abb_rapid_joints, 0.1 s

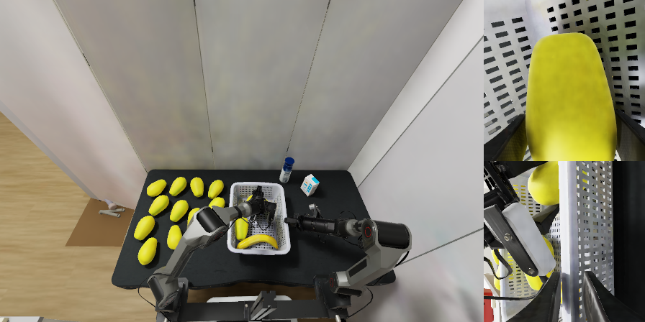R joints -8 95 -22 95 53 -79, 260 -166 104, 38 76 -52, -3 -55 -83, 14. L joints -51 130 -88 44 35 21, 389 -35 46, 55 -5 -83, -80 24 -54, 64. Camera -125 70 977, 64 -3 -76, -2 -100 3
T_ROB_R: MoveAbsJ [-8.4,94.8,-21.5,95.1,53.1,-79.3], vmax, fine, tool0;
T_ROB_R: g_MoveTo 14.2;
T_ROB_L: MoveAbsJ [-51.5,130.0,-87.7,44.2,35.4,21.0], vmax, fine, tool0;
T_ROB_L: g_MoveTo 63.9;

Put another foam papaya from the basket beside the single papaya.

T_ROB_R: MoveAbsJ [-8.5,94.7,-21.5,95.0,52.6,-78.8], vmax, fine, tool0;
T_ROB_R: g_MoveTo 5.5;
T_ROB_L: MoveAbsJ [-52.4,127.1,-86.1,43.7,36.8,20.8], vmax, fine, tool0;
T_ROB_L: g_MoveTo 44.9;
